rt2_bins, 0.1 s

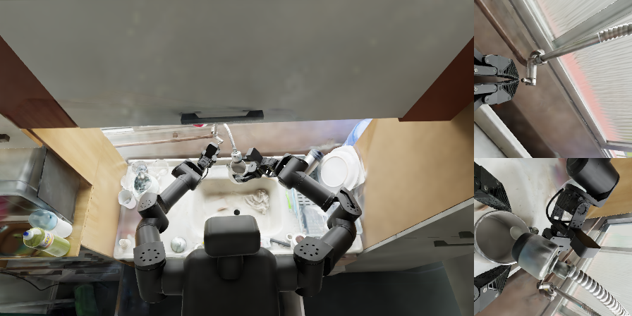R 530 -31 313, 33 71 -62, 91 -42 1, 86. L 713 65 217, 81 -30 -51, -48 -84 -27, 0. Camera -101 -3 1561, 48 -3 -88, -3 -100 1

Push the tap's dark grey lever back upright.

0 128 128 128 128 128 128 136 129 126 130 128 128 128 255
